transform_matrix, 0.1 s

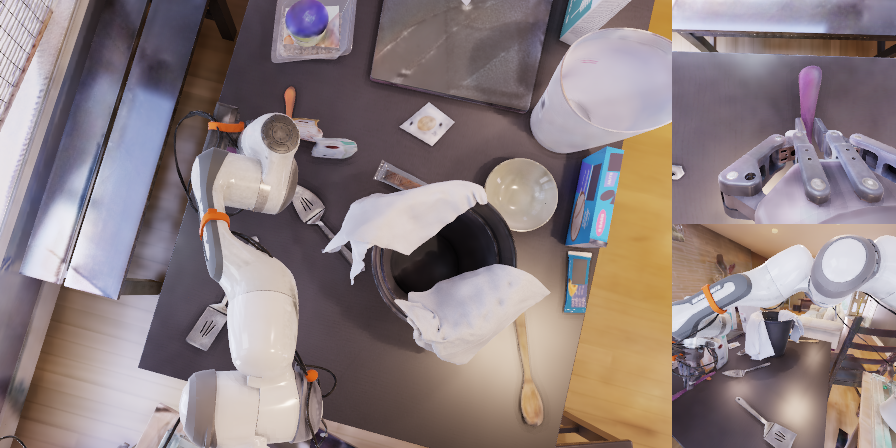R 693 397 62, -6 34 -94, 97 24 2, 17. Camera 519 72 1431, 10 5 -99, 47 -88 0
matrix: -0.234 0.970 -0.064 0.693 0.910 0.242 0.338 0.397 0.343 0.021 -0.939 0.062; gripper: 0.017

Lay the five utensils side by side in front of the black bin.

matrix: -0.219 0.974 -0.064 0.693 0.912 0.228 0.341 0.397 0.346 0.016 -0.938 0.065; gripper: 0.000
